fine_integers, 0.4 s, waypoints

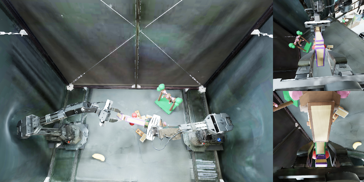R 44 -72 242, 44 24 -87, -88 30 -36, 31. L 55 90 348, -10 -88 -47, -87 30 -38, 30. Camera -223 8 1241, 45 -1 -89, 1 -100 2
4409,-7193,24150,-15981,20786,-1028,3088,5451,8991,34777,11037,-19913,11114,3033

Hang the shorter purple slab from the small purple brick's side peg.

4508,-6983,24384,-15919,20816,-925,0,5302,9058,34126,11084,-19973,10944,0
